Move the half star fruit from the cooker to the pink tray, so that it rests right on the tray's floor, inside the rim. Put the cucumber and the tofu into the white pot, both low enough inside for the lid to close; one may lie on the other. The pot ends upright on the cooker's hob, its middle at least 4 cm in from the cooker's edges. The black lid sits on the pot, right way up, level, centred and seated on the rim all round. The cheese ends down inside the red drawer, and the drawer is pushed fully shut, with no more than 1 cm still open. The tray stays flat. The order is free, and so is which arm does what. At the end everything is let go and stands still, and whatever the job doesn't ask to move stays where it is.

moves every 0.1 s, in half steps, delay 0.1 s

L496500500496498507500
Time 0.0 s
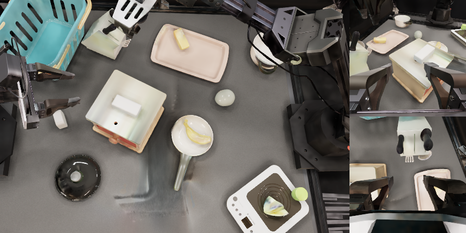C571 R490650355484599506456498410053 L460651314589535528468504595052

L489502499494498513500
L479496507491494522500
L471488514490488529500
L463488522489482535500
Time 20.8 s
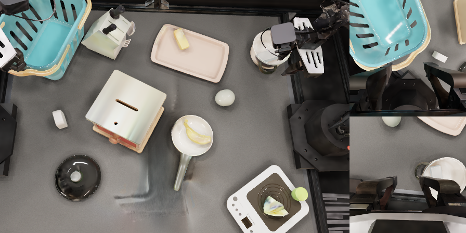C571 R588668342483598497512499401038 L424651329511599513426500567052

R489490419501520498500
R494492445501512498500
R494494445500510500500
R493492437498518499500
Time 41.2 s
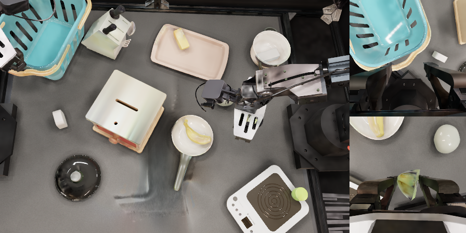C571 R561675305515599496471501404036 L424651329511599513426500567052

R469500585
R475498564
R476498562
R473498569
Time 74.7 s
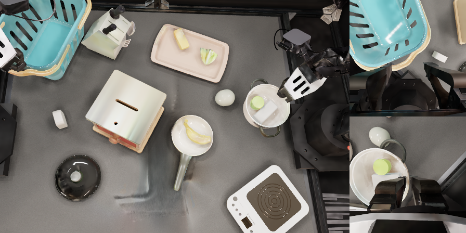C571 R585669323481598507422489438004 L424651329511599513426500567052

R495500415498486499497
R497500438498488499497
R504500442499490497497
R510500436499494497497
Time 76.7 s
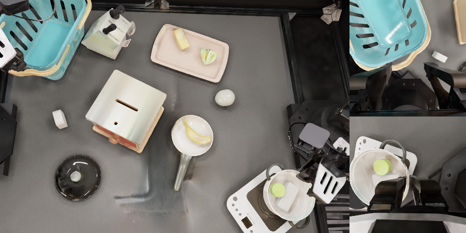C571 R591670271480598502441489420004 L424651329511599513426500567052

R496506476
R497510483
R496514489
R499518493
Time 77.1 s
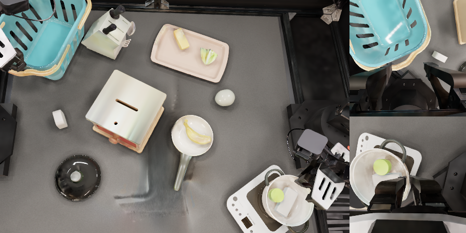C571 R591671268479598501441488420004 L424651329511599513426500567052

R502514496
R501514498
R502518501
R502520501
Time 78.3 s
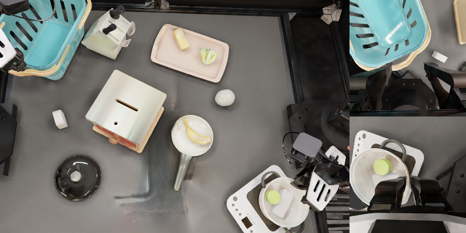C571 R590676267479598500441487420004 L424651329511599513426500567052

hold
hold
R503502499501500498525
R501500498500500500525
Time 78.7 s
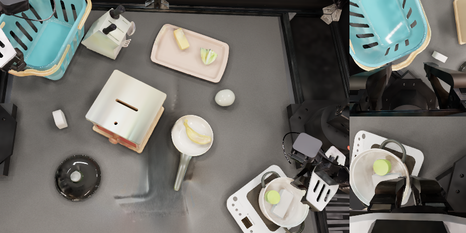C571 R590676268479598501441488420007 L424651329511599513426500567052

R501498498500500500517
hold
hold
hold
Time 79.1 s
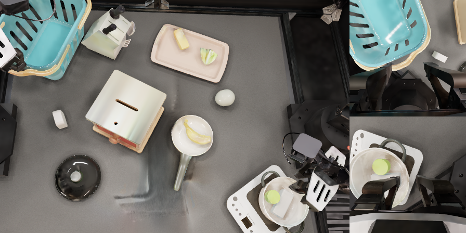C571 R591676268479598502441489420027 L424651329511599513426500567052

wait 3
R498476499
R496454498
R463432497501492503500
R432422498503486504500
R412446501503488504500
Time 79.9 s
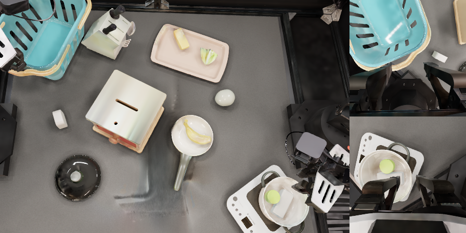C571 R588669267479598502445490417027 L424651329511599513426500567052

R409476504504488504500
R411494503504488506500
R437496500502492505500
R436498499502492505500
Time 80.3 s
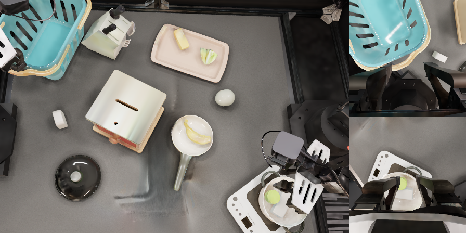C571 R574665268477597503452491413027 L424651329511599513426500567052

R425502499502486505500
R411504503503486508500
R432500502499492506500
R435500501501490507500
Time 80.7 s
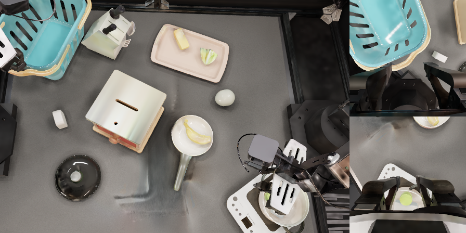C571 R562666268475597503459493409027 L424651329511599513426500567052

R425502499502488505500
R411504500503486508500
R432500502501492507500
R434498503501490507500
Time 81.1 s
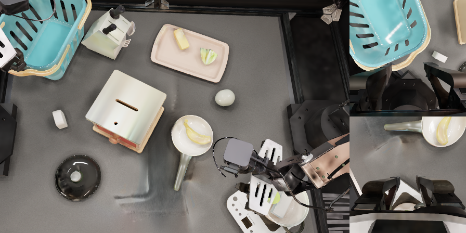C571 R551668268473596503466494406027 L424651329511599513426500567052

R424498500501486507500
R411502505500486509500
R431498504498492508500
R434498503501492507500
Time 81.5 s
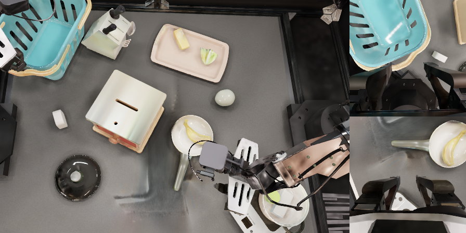C571 R539670268471596503475495403027 L424651329511599513426500567052

R422496499500488509500
R411496500500486509500
R432494507500492509500
R430494506500492509500
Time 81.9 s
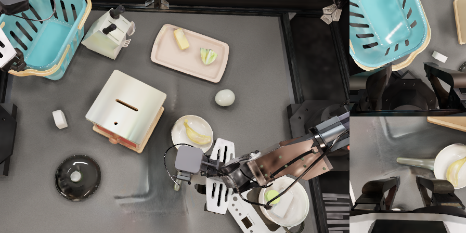C571 R528672268469595502482496402027 L424651329511599513426500567052

R421494501499488511500
R410494502499486511500
R430490506497492510500
R430488506499492511500
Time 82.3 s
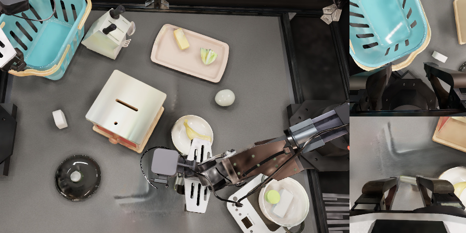C571 R517674268466594501490497401027 L424651329511599513426500567052

R420490503499486511500
R413492504499486511500
R433486505497492510500
R441484507497494510500
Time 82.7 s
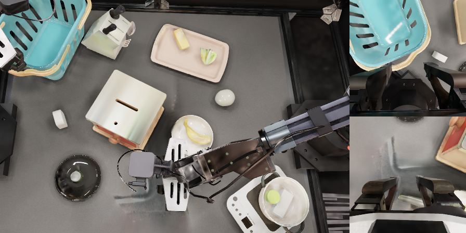C571 R505677269464593499499498400027 L424651329511599513426500567052

R443482503497494510500
R447482503499492511500
R454480504497494510500
R460478505498496508500
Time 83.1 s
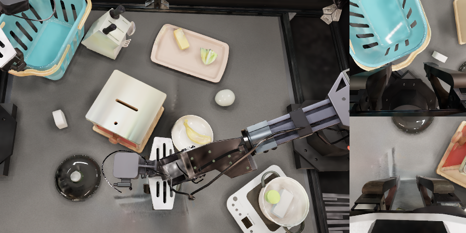C571 R498678269462593497504499400027 L424651329511599513426500567052

R463476502498498508500
R470476503498498508500
R471476505496498507500
R471476505496498507500
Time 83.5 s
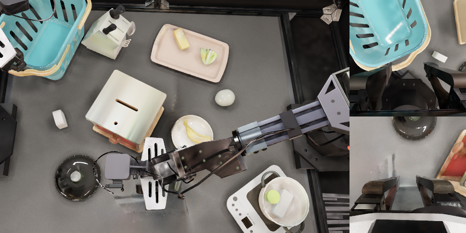C571 R494679268462592497506499400027 L424651329511599513426500567052

R471476505498498508500
R476474508498498508500
R482472505498500508500
R487472505496500507500
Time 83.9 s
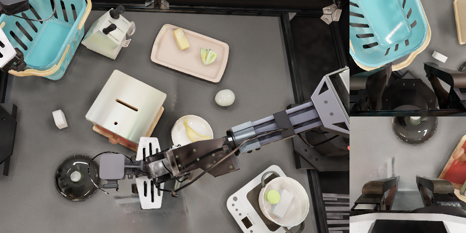C571 R491679269461592496508499400027 L424651329511599513426500567052

R487472505496500507500
R486472506496502507500
R486472506496502507500
R488474505497502505500
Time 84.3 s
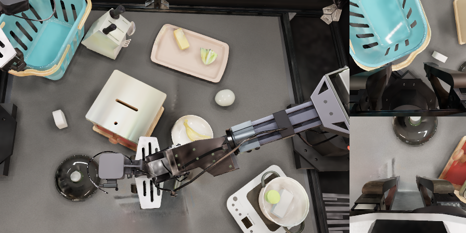C571 R491679269461592496508499400027 L424651329511599513426500567052

R493478501
R496482498
R498484499
R499488497
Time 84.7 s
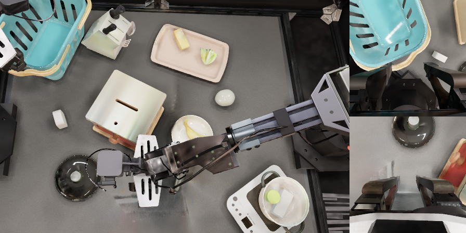C571 R490677269459591495507498400027 L424651329511599513426500567052

R500494500
hold
hold
hold
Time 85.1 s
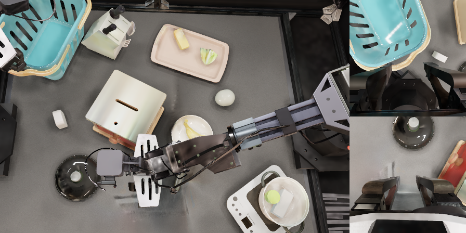C571 R490676269459591495507498400027 L424651329511599513426500567052

hold
R479502501501496503518
R461504503501492503518
R439514501502488505509
R428532505504488502500
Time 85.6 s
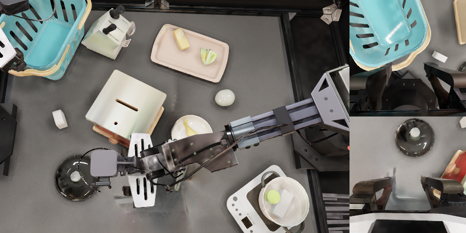C571 R485673269456589493511498401044 L424651329511599513426500567052

R424536505502488501500
R422536504502486501500
R422538504501486503500
R426538501501486503500
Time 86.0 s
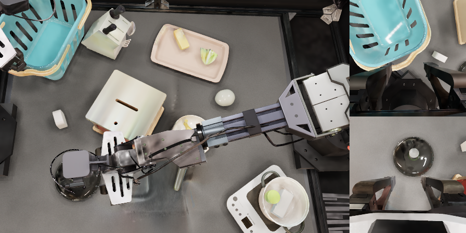C571 R471675269453588491521500402044 L424651329511599513426500567052

R453530501500492500500
R462536499498492499500
R461538498500492500500
R462542497500492500500
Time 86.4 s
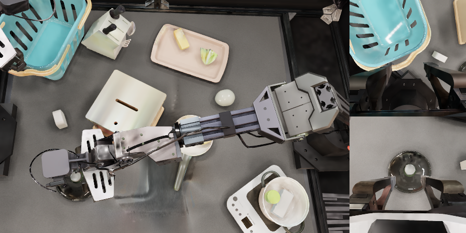C571 R461678270452587487527501404044 L424651329511599513426500567052

R473536496
R485536499
R492538498
R495540497
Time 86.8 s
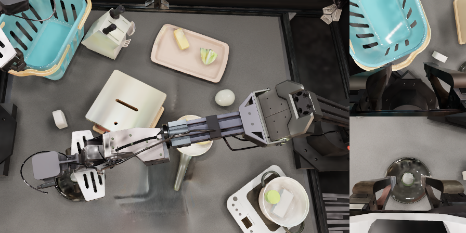C571 R456681270451586486530502405044 L424651329511599513426500567052

R497536496
R499534497
R500532500
R501534498
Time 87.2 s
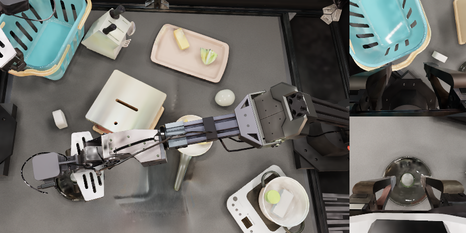C571 R455684270451586486530502405044 L424651329511599513426500567052

R503538499
R507540499
R509540500501498494500
R509536500
